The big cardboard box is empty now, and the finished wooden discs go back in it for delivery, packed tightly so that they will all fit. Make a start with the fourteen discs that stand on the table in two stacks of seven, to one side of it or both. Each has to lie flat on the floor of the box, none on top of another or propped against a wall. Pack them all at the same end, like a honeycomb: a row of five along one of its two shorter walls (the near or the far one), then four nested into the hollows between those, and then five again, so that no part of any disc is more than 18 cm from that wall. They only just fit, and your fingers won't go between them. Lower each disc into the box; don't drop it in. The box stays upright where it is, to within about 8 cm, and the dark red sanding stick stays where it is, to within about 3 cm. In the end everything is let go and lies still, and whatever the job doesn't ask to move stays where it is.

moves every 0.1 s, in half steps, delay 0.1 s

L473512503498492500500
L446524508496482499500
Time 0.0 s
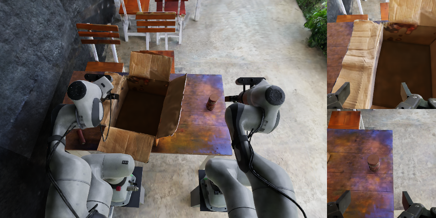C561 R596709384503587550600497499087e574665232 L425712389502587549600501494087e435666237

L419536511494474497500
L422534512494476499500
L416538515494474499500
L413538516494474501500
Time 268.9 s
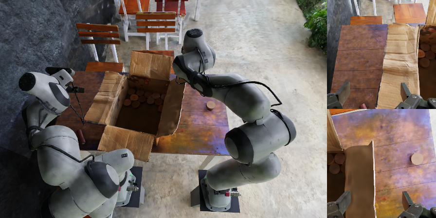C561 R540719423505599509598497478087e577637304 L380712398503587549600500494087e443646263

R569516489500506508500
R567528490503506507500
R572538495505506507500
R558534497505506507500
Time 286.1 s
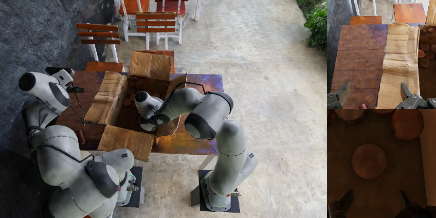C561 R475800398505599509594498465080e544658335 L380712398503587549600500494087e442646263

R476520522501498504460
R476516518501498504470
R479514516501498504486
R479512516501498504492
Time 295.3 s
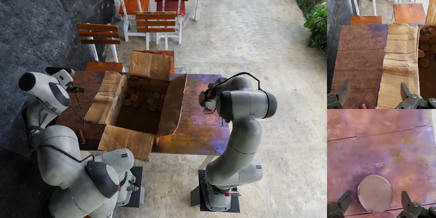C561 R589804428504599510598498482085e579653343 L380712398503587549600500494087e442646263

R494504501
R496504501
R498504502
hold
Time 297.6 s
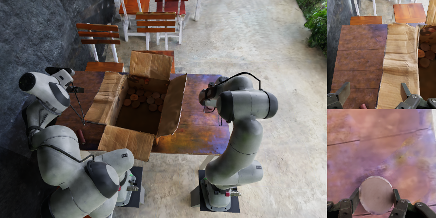C561 R588801429501599511598501482059e579652341 L380712398503587549600500494087e442646263

R478362476
R474366467
R471372460497504495490
R463362458497506495490
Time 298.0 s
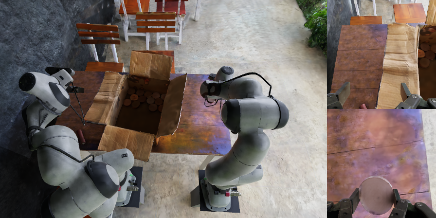C561 R584780430499599512599503484059e580644327 L380712398503587549600500494087e442646263

R456348461497506495490
R451340460497506495490
R448340464499506494490
R441344466499506494490
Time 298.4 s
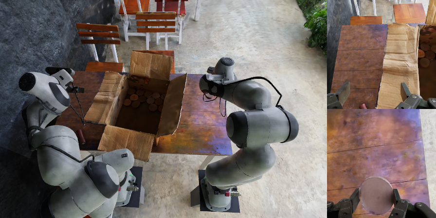C561 R575756426499599511599503484059e580639311 L380712398503587549600500494087e442646263

R437350470499506494490
R430358472497506493490
R423362475498508491490
R410376479498508491490
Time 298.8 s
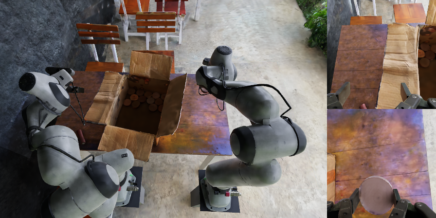C561 R562735422498599512599504484059e580637300 L380712398503587549600500494087e442646263

R402386481498508491490
R405416484498508491490
R413440488498508491490
R421458489498510491490
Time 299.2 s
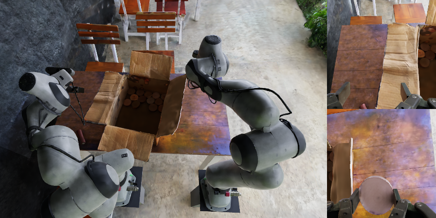C561 R547723420498599512599504484059e579637297 L380712398503587549600500494087e442646263

R448472494498510491490
R447486498498510491490
R441496501498510491490
R426504502498510491490
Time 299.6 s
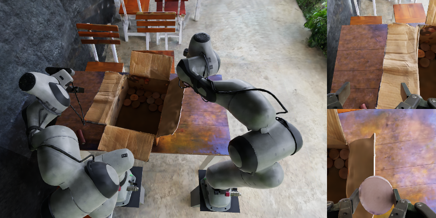C561 R535719419498599512599503484059e577637298 L380712398503587549600500494087e442646263

R440502503498508491490
R440510505500508492490
R442518507500508492490
R433524508500510492490
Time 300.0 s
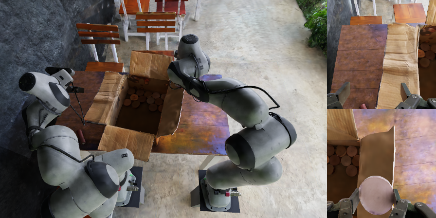C561 R524722417498599510599503484059e575637301 L380712398503587549600500494087e442646263

R447520510501508492490
R444528514503508493490
R442534514503508493490
R435542512503508493490
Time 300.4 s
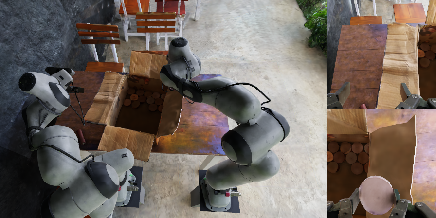C561 R514727417499600509599503484059e572638306 L380712398503587549600500494087e442646263

R449532513503508493490
R449538513503508493490
R449544513503508493490
R442552514505508493490
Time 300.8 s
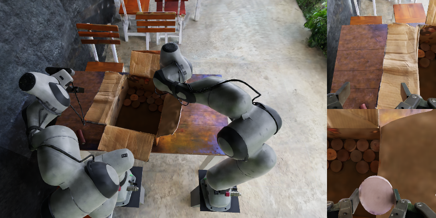C561 R504735416499600509599502483059e569640312 L380712398503587549600500494087e442646263

R453542511505508493490
R453546511505508493490
R453550511503508493490
R447558512505508495490
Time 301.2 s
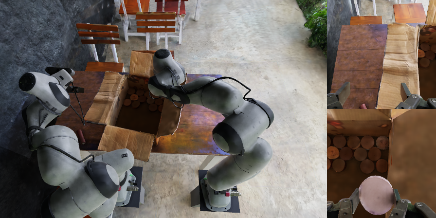C561 R496743415499600509599502483059e566641317 L380712398503587549600500494087e442646263

R457546512505508495490
R455552512505506493490
R455556512505506493490
R449562511505506493490
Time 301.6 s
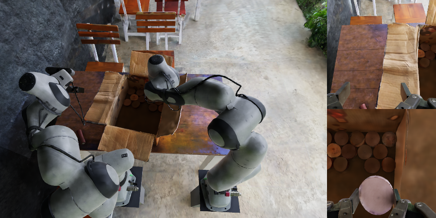C561 R489752415499600508599502483059e562644322 L380712398503587549600500494087e442646263

R457550512505508495490
R457556512503508494490
R457560512505508493490
R453568511505506493490
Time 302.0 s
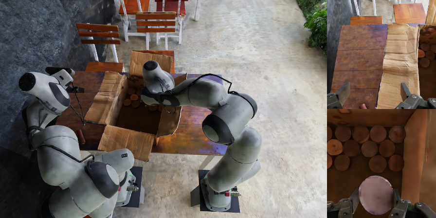C561 R483761414499600508598502482059e559647327 L380712398503587549600500494087e442646263

R459554511505506493490
R459558511505506495490
R459562513507506495490
R457572514507506495490
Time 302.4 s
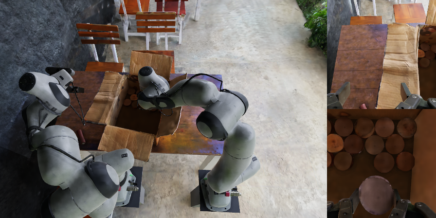C561 R476771413499600507598502482059e554651332 L380712398503587549600500494087e442646263

R465558514507506493490
R465564514505506493490
R464568516507506493490
R464572516507506493490
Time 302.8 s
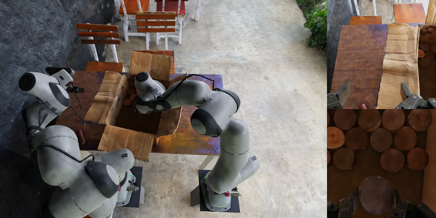C561 R471781412499600507598502482059e550656337 L380712398503587549600500494087e442646263

R470562517507506493490
R477558516507506493490
R482550519507506493490
R486542520509506494490
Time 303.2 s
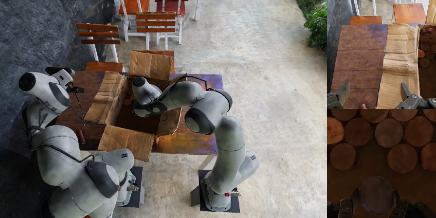C561 R466791411499600506598502482059e545662341 L380712398503587549600500494087e442646263

R490536519509506494490
R493530517509506494490
R493524515507504493490
R495520515507504493490
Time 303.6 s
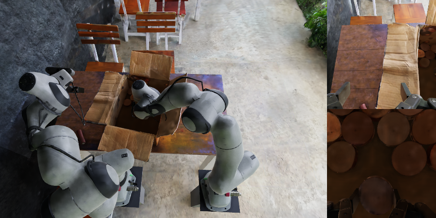C561 R464797411499600506598502482059e543665344 L380712398503587549600500494087e442646263

R495518517509504494490
R495518517509504494490
R497520516510504492490
R497516516510506492490
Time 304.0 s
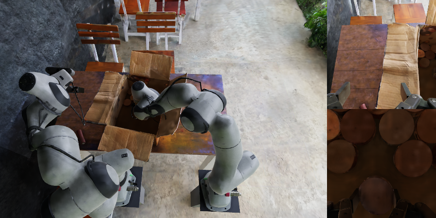C561 R464800412499600506598502482059e542667345 L380712398503587549600500494087e442646263

R499510516509506494490
R499504516509506494490
R501500516507504493490
R501498516507504493490
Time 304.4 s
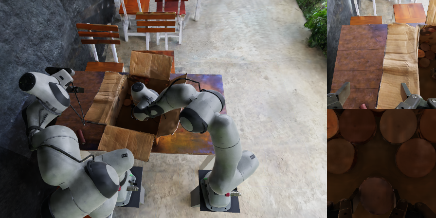C561 R463802412499600507598502482059e541668345 L380712398503587549600500494087e442646263

R503498515507504493490
R502500511507504493490
R503502505503504494490
hold
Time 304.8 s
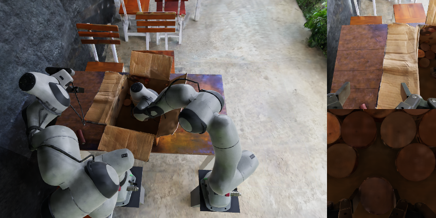C561 R463801413501599510598501481059e540669345 L380712398503587549600500494087e442646263

hold
R506498501
R504498501
hold
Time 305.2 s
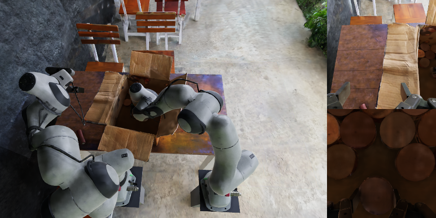C561 R463802414502599510598500480059e539669344 L380712398503587549600500494087e442646263

hold
hold
R500500498500500500516
R500500498500500500516
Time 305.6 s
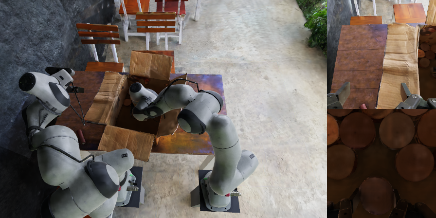C561 R463802414503599510598500480059e539669344 L380712398503587549600500494087e442646263

R500500498500500500516
R500500498500500500508
hold
hold
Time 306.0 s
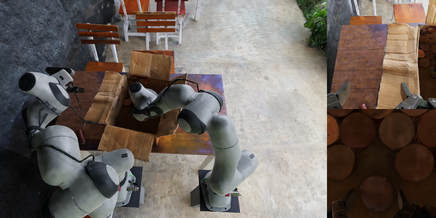C561 R463802414503599510598500480075e539669344 L380712398503587549600500494087e442646263

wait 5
R500494469
R499488439
R500486433
R503478419
R507470412
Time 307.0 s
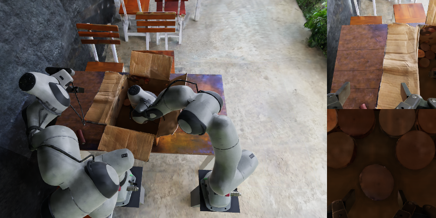C561 R462802406504600509598498479075e539667342 L380712398503587549600500494087e442646263

R508472426
R503494474
R498516522
R497520538
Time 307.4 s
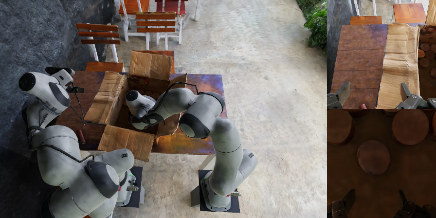C561 R462800398504600509598498480075e539663338 L380712398503587549600500494087e442646263

R495520536503500505460
R491516527501498504460
R490510519501498504460
R491506517501496504476
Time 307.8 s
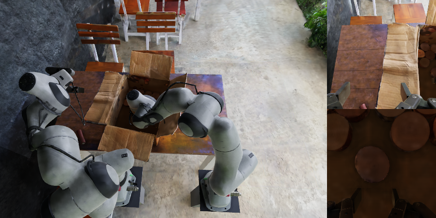C561 R462802401504599509598498478039e539665340 L380712398503587549600500494087e442646263

R491502515501496504492
R493502513
R498504510
R499504506
